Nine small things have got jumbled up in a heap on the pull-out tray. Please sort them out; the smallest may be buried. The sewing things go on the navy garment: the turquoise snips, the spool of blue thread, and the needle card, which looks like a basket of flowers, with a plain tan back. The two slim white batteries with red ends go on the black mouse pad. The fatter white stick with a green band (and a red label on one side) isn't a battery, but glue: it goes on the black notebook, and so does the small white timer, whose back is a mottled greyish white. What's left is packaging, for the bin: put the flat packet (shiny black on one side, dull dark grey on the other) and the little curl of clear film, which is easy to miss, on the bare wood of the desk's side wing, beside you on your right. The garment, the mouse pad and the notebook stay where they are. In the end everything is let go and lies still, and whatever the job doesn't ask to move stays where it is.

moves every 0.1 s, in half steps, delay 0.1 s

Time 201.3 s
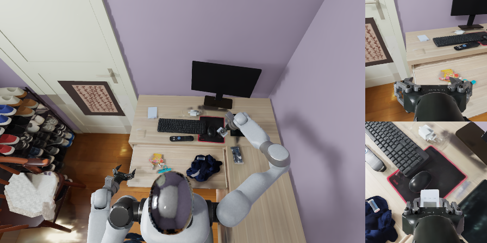C556 R571815437476593527576501565054e611712337 L405801364521557580596502473102e402756215

R566496538502522498490
R566496538502524498490
R566498536500522500490
R568496538500522498490
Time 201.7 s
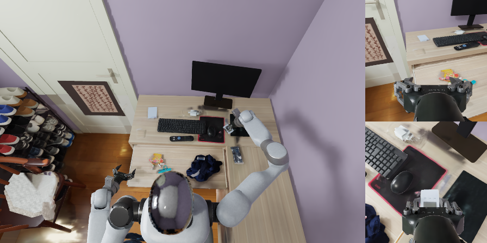C556 R583814444481593531585500552054e610711339 L405801364521557580596502473102e402756215

R570498537502524498490e478490523
R570496537502522498490
R573494539502522498490
R568500538500524498490
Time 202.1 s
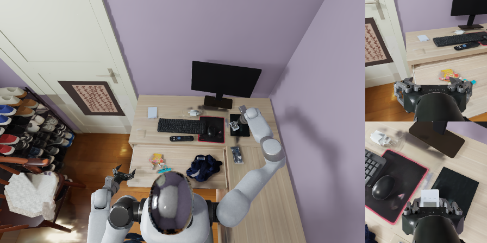C556 R598814452487593534593500536054e605710344 L405801364521557580596502473102e402756215

R568506534500522498490
R545504522500512498490
R540512519502512498490
R535518522502514500490
